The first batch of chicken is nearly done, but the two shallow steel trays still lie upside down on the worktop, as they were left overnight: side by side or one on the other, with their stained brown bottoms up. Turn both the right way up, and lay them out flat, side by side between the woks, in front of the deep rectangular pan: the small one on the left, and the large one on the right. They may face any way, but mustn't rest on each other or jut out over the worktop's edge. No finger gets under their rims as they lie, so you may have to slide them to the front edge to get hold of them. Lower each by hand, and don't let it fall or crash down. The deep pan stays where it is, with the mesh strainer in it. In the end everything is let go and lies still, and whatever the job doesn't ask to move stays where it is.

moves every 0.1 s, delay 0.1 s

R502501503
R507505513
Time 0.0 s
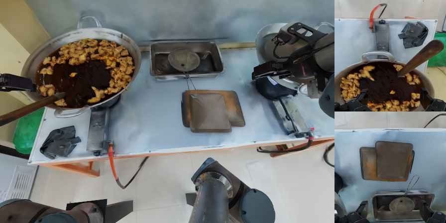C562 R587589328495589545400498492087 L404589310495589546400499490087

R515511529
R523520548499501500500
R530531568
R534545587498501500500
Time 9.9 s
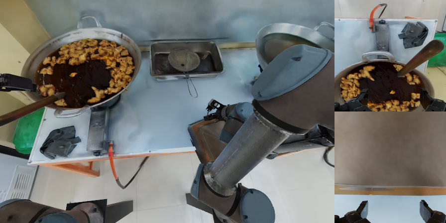C562 R581703351485591539406500465087 L404589310495589546400499490087

R500480498
R502480496500502501500
R504481493501503503500
R506481491501504504500
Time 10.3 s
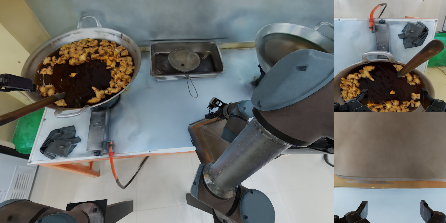C562 R581698351485591539406500465087 L404589310495589546400499490087

R508480490501505505500
R510484487501506506500
R512487485502507507500
R513491483502507508500
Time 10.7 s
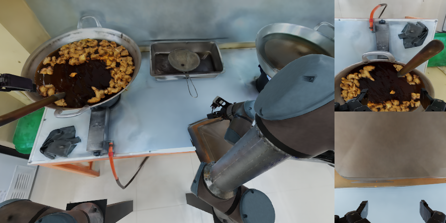C562 R583694348484590541405497469087 L404589310495589546400499490087

R514493482502508508500
R512495485502507507500
R512496485502507507500
R513496484502507507500
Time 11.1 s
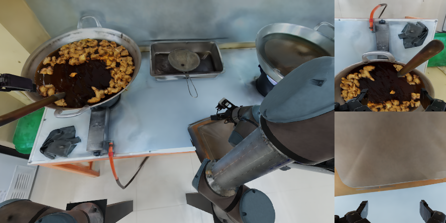C562 R586692345481588543404491475087 L404589310495589546400499490087

R514496483502508508500
R515496482502508508500
R512497485502507507500
R512497485502507507494
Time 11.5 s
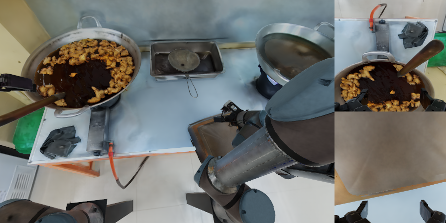C562 R590691341478586546403485481087 L404589310495589546400499490087

R512497485502507508494
R514497483502508508494
R515496482502509509490
R512497485502507507500
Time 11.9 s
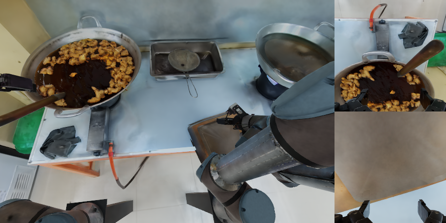C562 R593691337476584549403479487082 L404589310495589546400499490087

R512496485502507507500
R512497485502507507500
R514496484502508508500
R515496482502509509500
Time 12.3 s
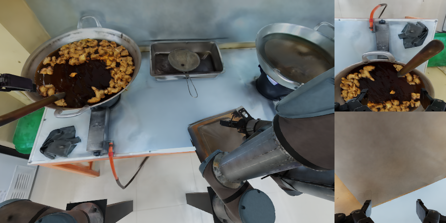C562 R596690333474582552404474492078 L404589310495589546400499490087

R512497485502507507500
R512497485502507507500
R512497485502508507500
R513496484502508508500
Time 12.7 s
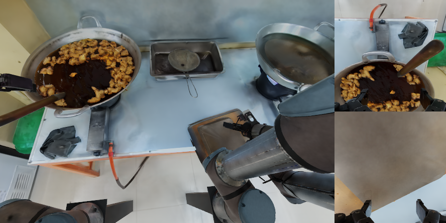C562 R599689330472579554405468498078 L404589310495589546400499490087

R514496483502509509500
R512497485502507507500
R512497485502507507500
R513497484502507508500
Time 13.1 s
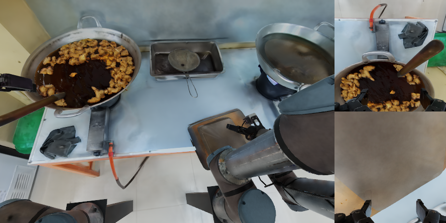C562 R603688326471576558408461504078 L404589310495589546400499490087

R514497483502508508500
R514496482502509509500
R512497485502507507500
R511497485502507508500
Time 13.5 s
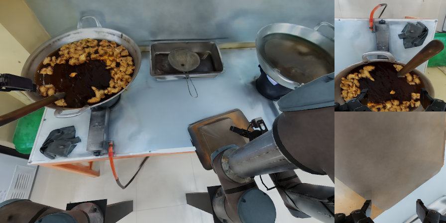C562 R606688322469573560411455509078 L404589310495589546400499490087

R511497484502507508500
R512497483502508509500
R513497482502508509500
R512497485502507508500
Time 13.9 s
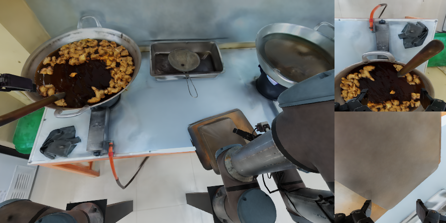C562 R609687318468570563415449514078 L404589310495589546400499490087

R511497484502507508495
R511497483502507509495
R511497481502507510495
R512497480502507510490
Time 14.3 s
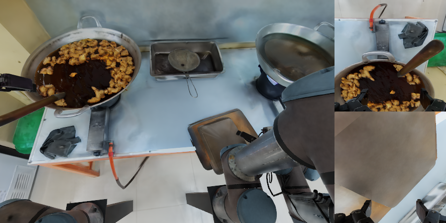C562 R612687314467567566420443518076 L404589310495589546400499490087

R510498483501506508500
R509498483501506509500
R509498482501506509500
R509499480502506510500
